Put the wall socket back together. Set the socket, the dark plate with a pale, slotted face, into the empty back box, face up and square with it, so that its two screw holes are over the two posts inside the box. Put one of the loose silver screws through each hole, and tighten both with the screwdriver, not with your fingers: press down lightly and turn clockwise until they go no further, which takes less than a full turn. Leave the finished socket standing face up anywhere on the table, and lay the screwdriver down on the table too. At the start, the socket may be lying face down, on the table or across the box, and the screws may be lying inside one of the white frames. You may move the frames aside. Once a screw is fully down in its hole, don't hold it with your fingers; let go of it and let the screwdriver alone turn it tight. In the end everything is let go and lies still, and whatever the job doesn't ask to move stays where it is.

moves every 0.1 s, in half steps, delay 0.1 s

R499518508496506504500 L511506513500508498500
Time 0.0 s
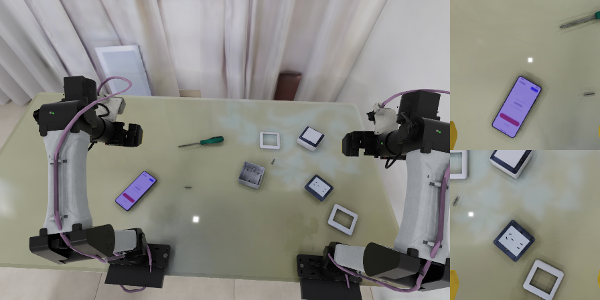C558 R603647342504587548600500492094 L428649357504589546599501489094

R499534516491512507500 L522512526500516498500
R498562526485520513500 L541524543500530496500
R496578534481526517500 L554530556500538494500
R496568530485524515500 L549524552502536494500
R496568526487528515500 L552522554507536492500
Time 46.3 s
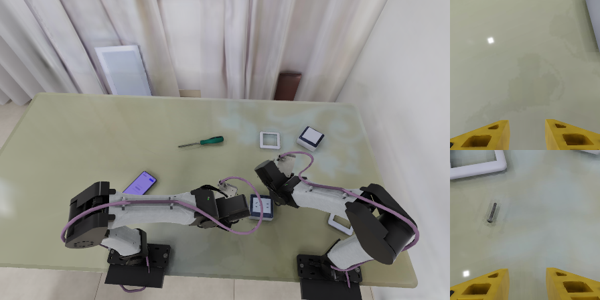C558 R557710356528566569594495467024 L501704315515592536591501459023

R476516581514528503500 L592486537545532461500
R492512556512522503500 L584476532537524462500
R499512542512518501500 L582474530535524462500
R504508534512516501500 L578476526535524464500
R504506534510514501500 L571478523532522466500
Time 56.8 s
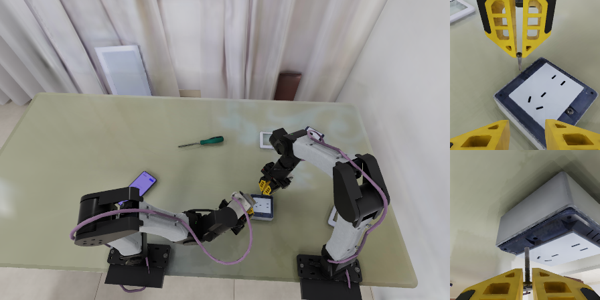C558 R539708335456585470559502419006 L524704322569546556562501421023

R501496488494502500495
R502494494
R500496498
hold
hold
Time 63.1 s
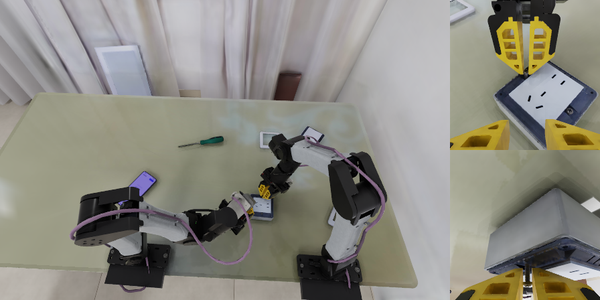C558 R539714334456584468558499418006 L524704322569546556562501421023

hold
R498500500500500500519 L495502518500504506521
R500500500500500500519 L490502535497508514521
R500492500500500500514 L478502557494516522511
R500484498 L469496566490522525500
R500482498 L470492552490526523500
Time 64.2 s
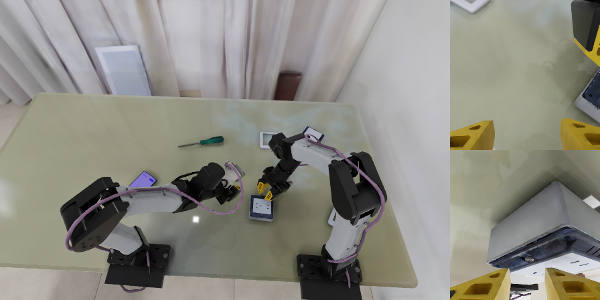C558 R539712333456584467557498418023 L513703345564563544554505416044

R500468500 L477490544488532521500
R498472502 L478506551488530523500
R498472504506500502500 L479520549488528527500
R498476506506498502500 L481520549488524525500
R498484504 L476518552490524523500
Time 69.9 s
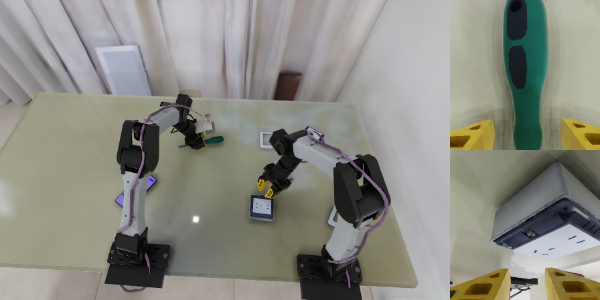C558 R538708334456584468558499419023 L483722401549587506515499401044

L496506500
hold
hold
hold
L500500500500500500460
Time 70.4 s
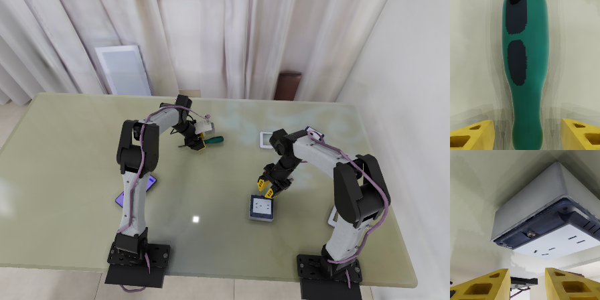C558 R538708334456584468558499419023 L482723400549587507515499401044

L500500498500500500460
L500500498500500500478
L500500498500500500482
L500500498500500500482
L500500498500500500482
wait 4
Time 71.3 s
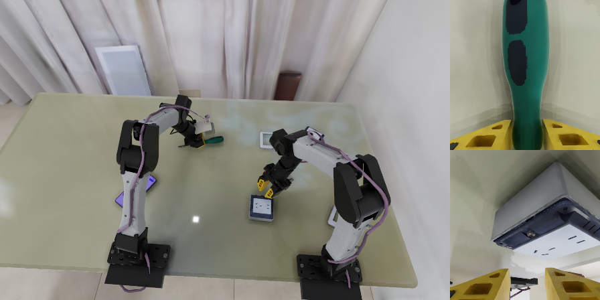C558 R538708334456584468558499419023 L483723401549587507515499401019

R495484512501506508538 L500490498
R492470522503510514538 L500480498
R487438539508516529521 L500458498
R486412553509522541500 L500436498
R486398551511522545500 L523424488506500498490
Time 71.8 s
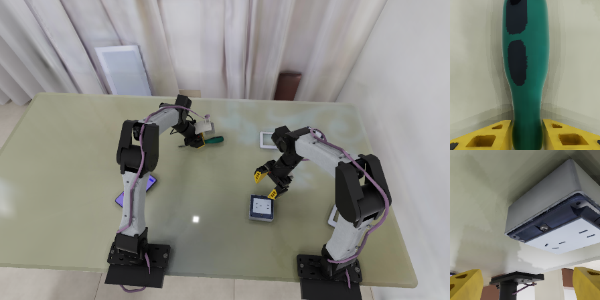C558 R538705338450582472554504416061 L482723400549587506515498401019

R487392543511520545500 L548414479514500495490
R486396531511516541500 L564408474521498491490
R490394525509514541500 L578406467525500488490
R494392526511514541500 L580408472529498484490
R498392524511514541500 L572414477527494482490
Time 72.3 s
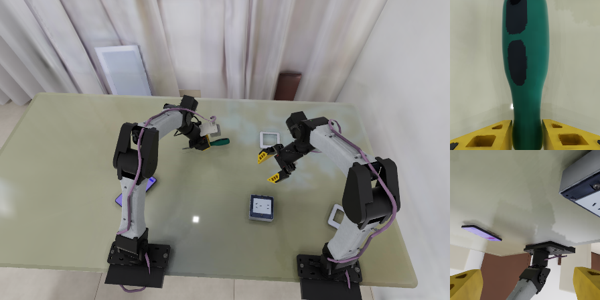C558 R538690348431571485541521411061 L490715392551586507513500401019

R499400518511512537500 L568414475527494480490
R497408512510508533500 L568412475528494478490
R497418508508506529500 L566412473528494476490
R496436502506504523500 L566410469528494474490
R494450496505504516500 L565408464528494472490
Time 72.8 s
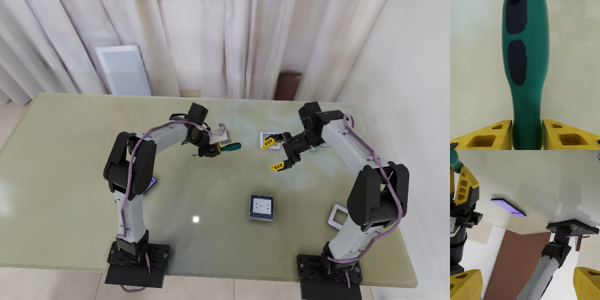C558 R539678353420560494531532410061 L501708380558581514514507401019

R495462492503502512500 L561410464526496472490
R494466494503502512500 L559410462526496470490
R494468494503500510500 L555410460526496468490
R496470494503500510500 L551412455524496468490
R496474496503500508500 L547412455522496465490
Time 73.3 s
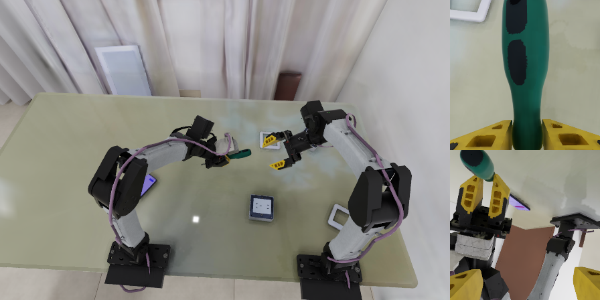C558 R539675353418557494529533410061 L509702367567572518514512402019

R498480498504500506500 L543412463522496465490
R498490500 L536418468520496467490
L534422478518496471490
L531426488518496475490
L526430494518496477490
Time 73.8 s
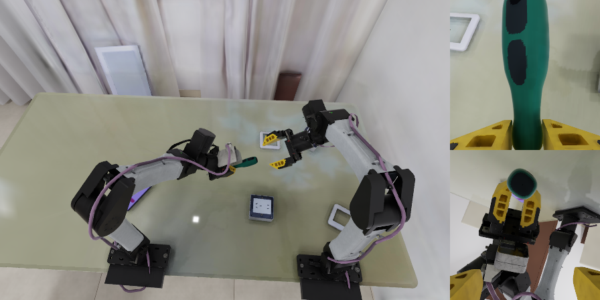C558 R538672352416554495528535411061 L513697355575563520515514402019

L522434496516496477490
L520438495516498479490
L520438495516498479490
L520438495515498481490
L521438493515498481490
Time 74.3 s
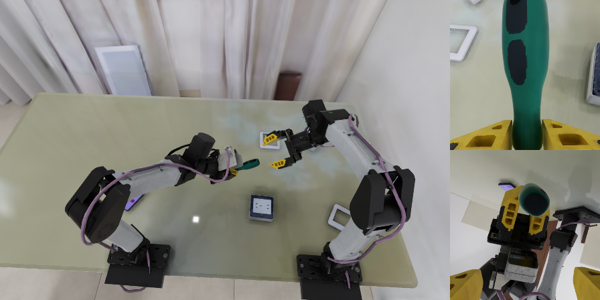C558 R538672352416554495528535411061 L514695352578559521515514402019

L520438495515498481490
L518440501515498481490
L516444507513498483490
L515444511513496485490
L515446511513498485490
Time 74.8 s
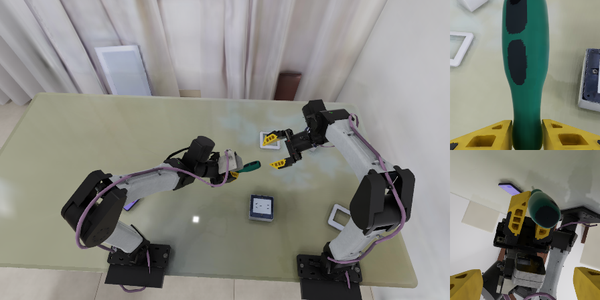C558 R538672352416554495528535411061 L515694349579557521515515402019

L515446511513498485490
L515446511513498485490
L513450509513498487490
L511464509509498491490
L508480507506498496490
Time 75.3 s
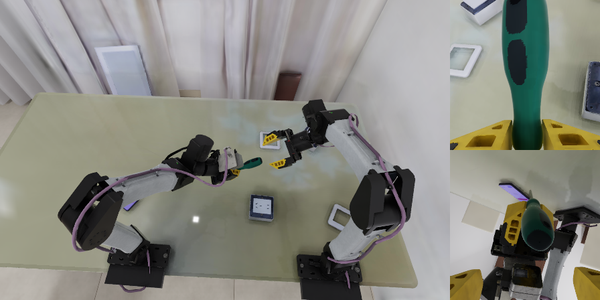C558 R538672352416554495528535411061 L516689350582552524517518403019

L504492506
L502494504
L502494504
L502496502
hold
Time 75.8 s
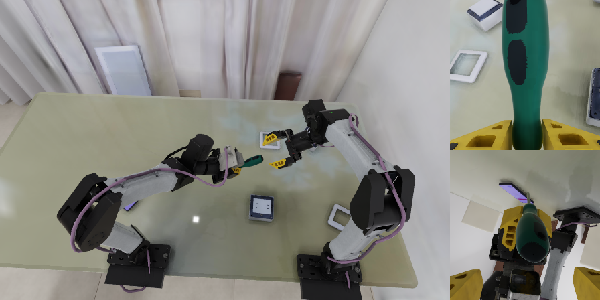C558 R538672352416554495528536411061 L517687351582550526518520404019

hold
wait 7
R490516497
R478530494500502502500
R464540493
R457536491
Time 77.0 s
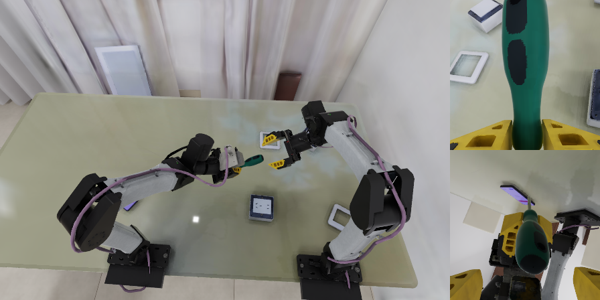C558 R537675352416554496527535410061 L517687351582550526518520404019

R456522497
R466512502
R474508502
R478508500
R478510496
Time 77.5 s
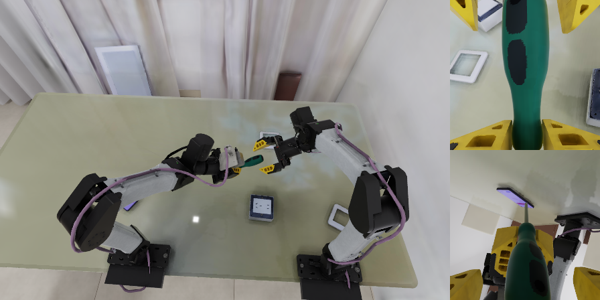C558 R531680352416554496527535410061 L517687351582551525518520404019

R478510494
R482510493
R484508493
R484508493
R486506493
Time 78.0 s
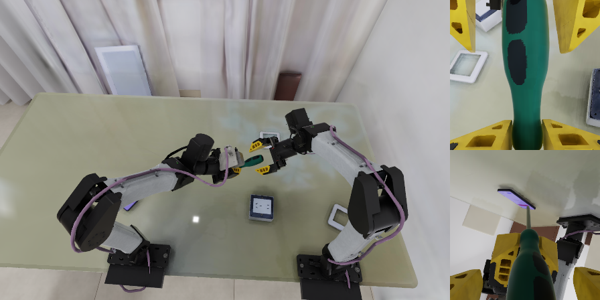C558 R528682352416554496526535410061 L517687351582551525518520404019

R490504493
R494502494
R497502492
R497504490
R497504490
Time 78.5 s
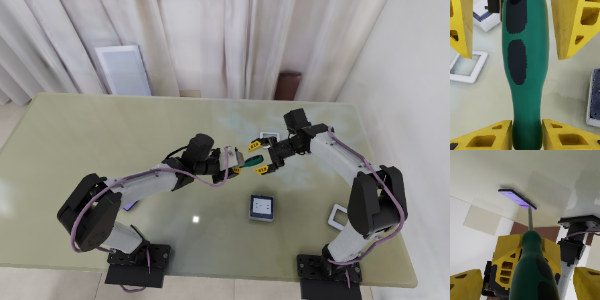C558 R527682352416554497526535410061 L517687351582551525518520404019

R497502492
R498498496
hold
hold
hold
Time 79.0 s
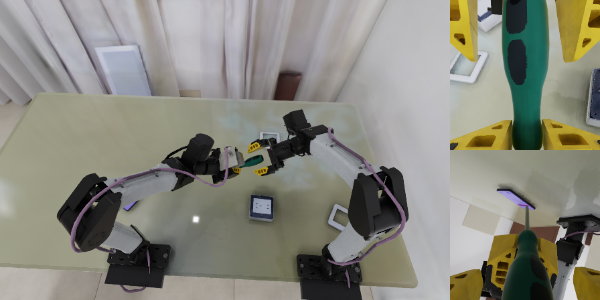C558 R526682351416554497526535410061 L517687351582551525518520404019

hold
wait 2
R500500500500500500460
R500500500500500500460
R500500500500500500460
R500500500500500498471
